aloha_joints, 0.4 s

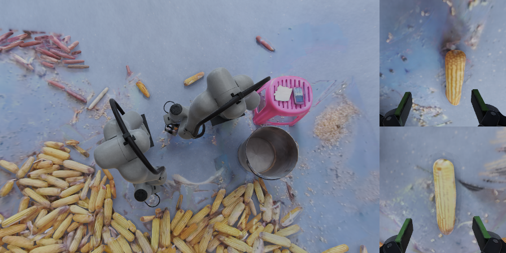R joints 32 13 -26 -164 27 166 -145, 299 -339 98, -14 -1 -99, 79 60 -12, 86. L joints -49 13 -33 -160 47 168 -81, -17 -20 114, 3 0 -100, -71 -70 -2, 86. Camera 307 -56 1672, -18 6 -98, 32 95 0
[-0.859, 0.234, -0.579, -2.795, 0.826, 2.931, -1.410, 1.00, 0.561, 0.228, -0.448, -2.864, 0.472, 2.897, -2.533, 1.00]

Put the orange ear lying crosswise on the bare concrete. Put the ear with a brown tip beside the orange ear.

[-0.979, 0.295, -0.515, -2.761, 0.923, 2.949, -1.548, 1.00, 0.536, 0.225, -0.429, -2.862, 0.496, 2.911, -2.570, 1.00]
